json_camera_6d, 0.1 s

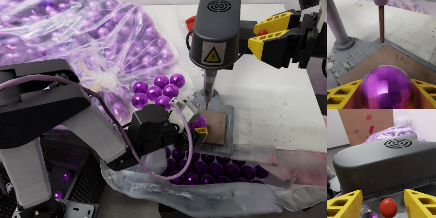R 175 -135 407, -88 -22 42, 45 -68 58, 48. L 95 42 619, 82 -23 53, 53 65 -54, 50. Camera 584, -8 -60 -80
{"right": {"position": [0.175, -0.135, 0.407], "rotation": [-0.165, -0.697, -0.698, 0.448, -0.683, 0.577], "gripper": 0.048}, "left": {"position": [0.095, 0.042, 0.619], "rotation": [0.221, -0.724, -0.653, 0.530, 0.651, -0.543], "gripper": 0.050}}

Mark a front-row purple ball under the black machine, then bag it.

{"right": {"position": [0.197, -0.132, 0.405], "rotation": [-0.157, -0.735, -0.659, 0.483, -0.640, 0.598], "gripper": 0.049}, "left": {"position": [0.074, 0.061, 0.582], "rotation": [0.254, -0.756, -0.603, 0.579, 0.618, -0.532], "gripper": 0.044}}
